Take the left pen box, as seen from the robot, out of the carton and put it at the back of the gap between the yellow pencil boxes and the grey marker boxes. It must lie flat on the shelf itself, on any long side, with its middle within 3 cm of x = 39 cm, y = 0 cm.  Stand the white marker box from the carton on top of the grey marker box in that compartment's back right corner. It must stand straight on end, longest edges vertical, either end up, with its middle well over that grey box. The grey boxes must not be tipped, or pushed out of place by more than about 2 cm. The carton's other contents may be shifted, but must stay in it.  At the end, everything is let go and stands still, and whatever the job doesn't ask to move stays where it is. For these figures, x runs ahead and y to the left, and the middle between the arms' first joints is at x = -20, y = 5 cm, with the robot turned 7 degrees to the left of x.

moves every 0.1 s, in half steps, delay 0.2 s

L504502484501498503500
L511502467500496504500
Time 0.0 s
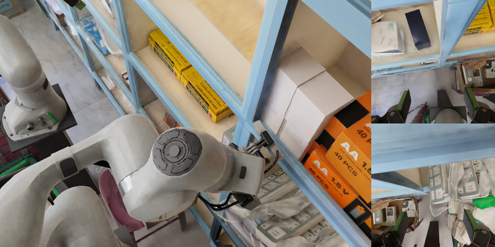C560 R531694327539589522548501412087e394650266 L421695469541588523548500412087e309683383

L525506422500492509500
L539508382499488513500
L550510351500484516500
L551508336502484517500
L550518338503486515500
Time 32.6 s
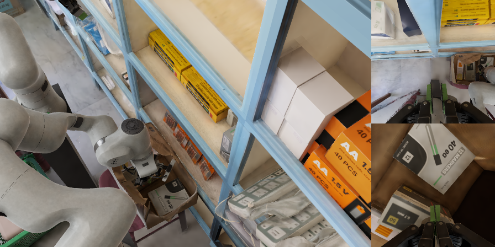C560 R464838380506599487465490407000e387691348 L424697455530593521557500418017e306680389

R518500505
R518500505
R517500503
R515500502
R511502501
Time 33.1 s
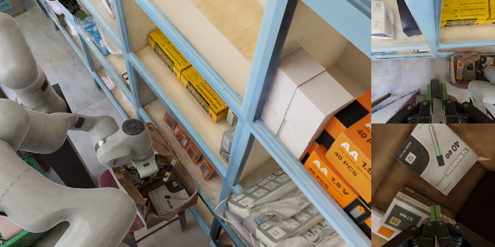C560 R465838381506599489465491407000e387692349 L424697455530593521557500418017e306680390

R506502501
R502502501
hold
hold
hold
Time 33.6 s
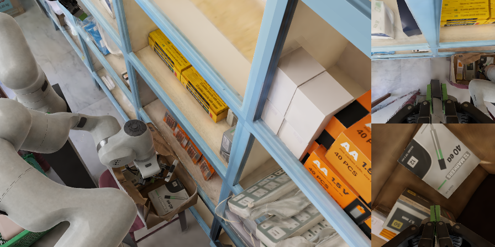C560 R466838381507599489465492407000e387692349 L424697455530593521557500418017e305680390

hold
hold
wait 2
R497508498
R496520500502502501500
R492544502505506503500
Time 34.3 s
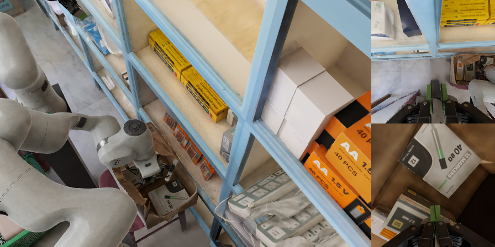C560 R466838381507599489465492407000e387693349 L424697455530593521557500418017e305681390

R487566502507508504500
R484570507505506503500
R483568513502506504500
R483554527
R478542538
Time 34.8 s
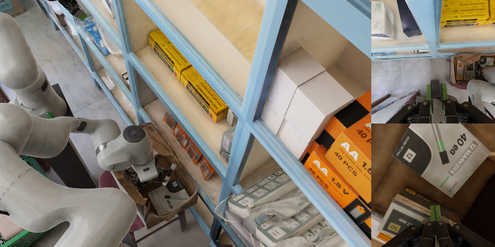C560 R464845382505600493462495407000e386698349 L424697455530593521557500418017e305681390

R473532544
R465528549
R465524545
R467522541
R486510520
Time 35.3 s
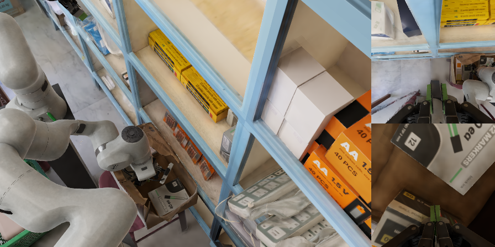C560 R460852388504600495462497408000e386705349 L424697455530593521557500418017e305681390

R503500502
R522486481
R538476466
R548470456498506499500
R549468450500512500500
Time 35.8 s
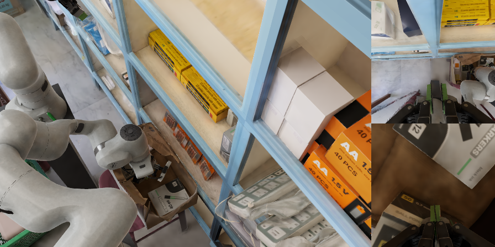C560 R460853389505600495461497408000e387706350 L424697456530593521557500418017e305681390

R543478453507524499500
R537486459510534499500
R531492465513536498500
R528496467511536497500
R515498474505526498500
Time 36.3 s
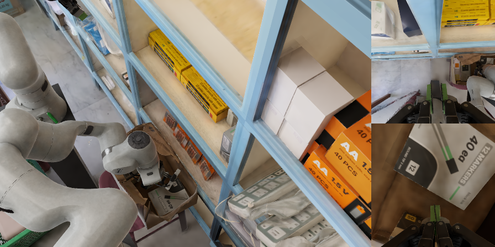C560 R470851383508600499450503414000e387706351 L424697456530593521558500418017e305681390

R506498478503518499500
R497496485500512500500
R496496486499510502500
R494496485499508502500
R494496485499508502500
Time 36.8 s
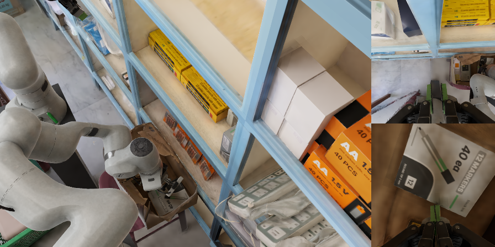C560 R473851381509600502443507418000e388707352 L424697456530593521558500418017e305681390

R493496487499506502500
R493494492
R492494498
R493492501
R492492502
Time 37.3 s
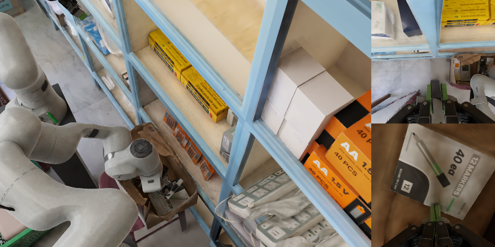C560 R473851379510600501440506420000e388706352 L424697456530593521558500418017e305681389

R492494502
R496496500
hold
hold
R504502498
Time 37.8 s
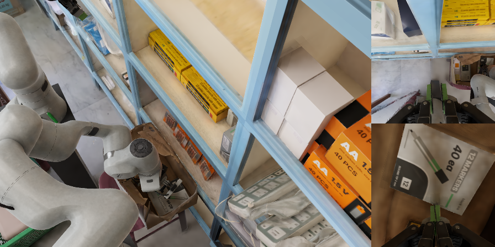C560 R472850380509600501439506421000e389704352 L424697456530593521558500418017e305681389

R503502499
hold
hold
hold
hold
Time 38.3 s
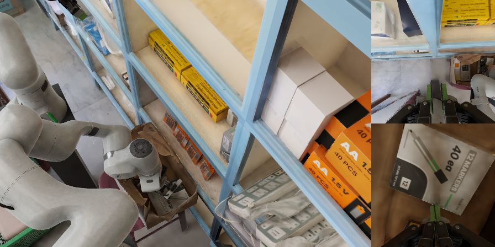C560 R472850380508600501440506421000e389704352 L424697456530593521558500418017e305681390

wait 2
R504506498
R506510497
R506512497
R506516497
R505518498
R504518500
R505520503
R506522506
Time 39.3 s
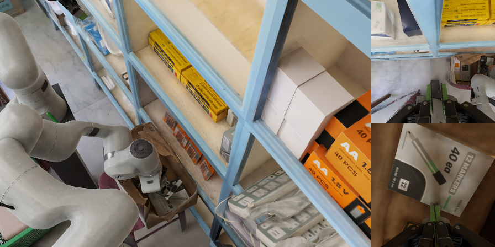C560 R472851379508600501440505420000e389704353 L424698456530593521557500418017e305681390

R508522507
R508524507
R508522507
R507520508
R507520508
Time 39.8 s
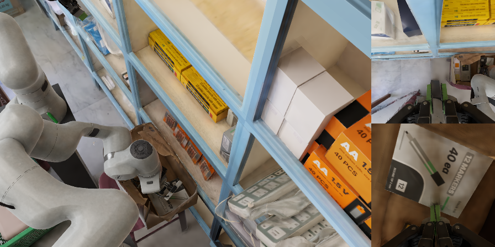C560 R472851378508600500440505420000e389705353 L424698456530593521557500418017e305681390

R508518509
R508518509
R507516508
R506512506
R504512505
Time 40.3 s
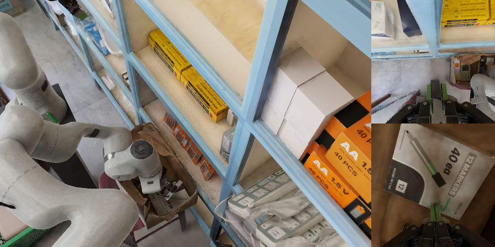C560 R472852378508600500440505420000e390706353 L424697456530593521557500418017e305681390

R504512505
R504510505
R504510505
R504510505
R504510505
R504510505
R504510505
R504510505
R504510505
R503520506
R502528508
R499528513498502496500
R497530517495502493500
R496530519491502488500
R494530519487502486500
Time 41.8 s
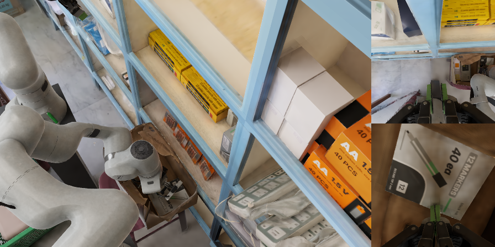C560 R472853379509600500440506420000e389706353 L424697456530593521557500418017e305681390

R492532518484502484500
R495532518482502483500
R495532513482502483500
R496532511480500482500
R496532507480500482500
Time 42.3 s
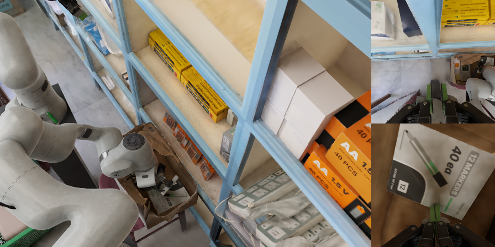C560 R471853381516598493439504421000e389706352 L424697456530593521557500418017e305681390

R498530503480500482500e493542489
R499530502481500485500e494542490
R499530502481502485500
R499530502484502488500
R499530502485500489500
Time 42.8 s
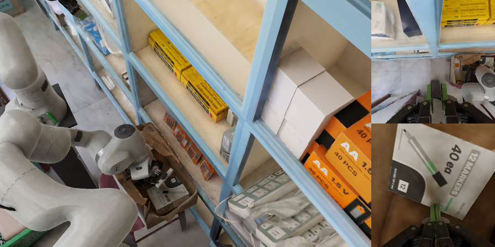C560 R471853383526595482438502421000e388709351 L424697456530593521557500418017e305681390

R498530503486500492500
R496530507487500490500e503536499
R494532506487500490500e506534501
R494532506487502490500
R495530504488502493500
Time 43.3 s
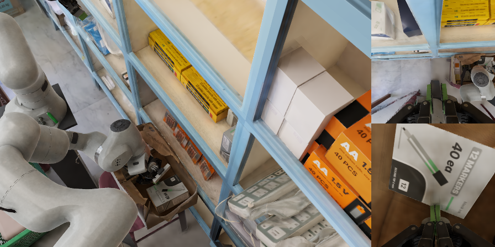C560 R470854385530592476438500422000e387711350 L424697456530593521557500418017e305681390

R497528501487502495500
R501524494490502497500
R506520490492502498500e516508516
R509512489498502499500e520494521
R504508493502500501500
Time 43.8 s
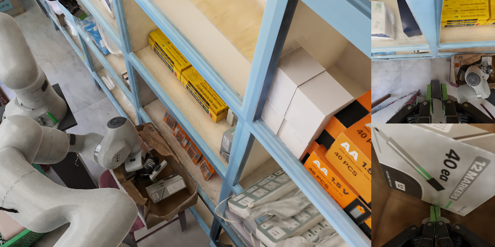C560 R468858387531591474438499422000e388714351 L424697456530593521557500418017e305681390

R502500497508500507500
R498494499511498509500
R494490499515498513500
R489486499516498516500
R486482497511500513500
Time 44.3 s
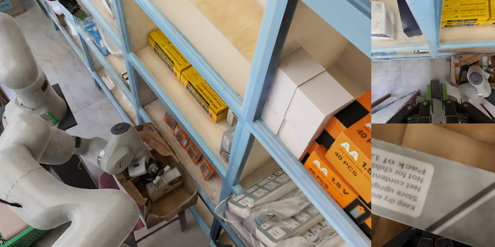C560 R471862385530592477438501421000e391716353 L424697456530593521557500418017e305681390

R486482497507500508500e510462515
R486482497503500506500e503470506
R486482497
R486482497
R486482497
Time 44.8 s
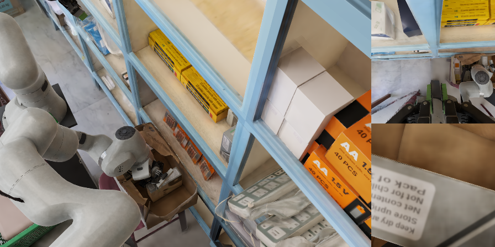C560 R471862385526595482439502421000e394713356 L424697456530593521557500418017e305681390

R486482497
R486482497
R491482500
R495486502
R499492502
